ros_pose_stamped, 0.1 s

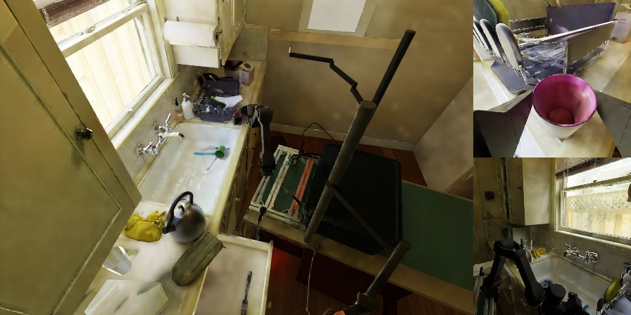R 356 -391 255, 78 -51 -35, -55 -84 -1, 69. Camera -196 826 1250, 29 -61 -73, -90 -43 0
pose: {position: {x: 0.3558, y: -0.3913, z: 0.2554}, orientation: {x: 0.788, y: -0.237, z: 0.546, w: 0.159}}
gripper: {position: 0.0688}

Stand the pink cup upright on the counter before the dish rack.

pose: {position: {x: 0.3550, y: -0.3910, z: 0.2533}, orientation: {x: 0.788, y: -0.237, z: 0.546, w: 0.159}}
gripper: {position: 0.0816}
